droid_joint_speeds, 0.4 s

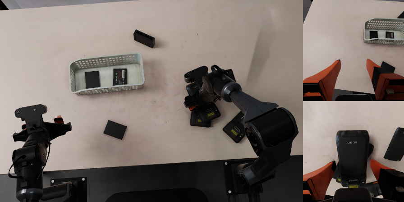R joints 19 105 -51 2 42 -3, 274 -199 37, -1 0 -100, 32 -95 0, 92. L joints 4 51 -29 -1 39 3, 222 319 167, 57 6 -82, 9 -100 -1, 67. Camera 2 17 1105, 26 -3 -96, -10 -99 0

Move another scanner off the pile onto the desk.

[0.01, -0.01, 0.02, -0.03, -0.02, 0.03, 0.48, 0.00, 0.00, 0.00, 0.00, 0.00, 0.00, 0.32]
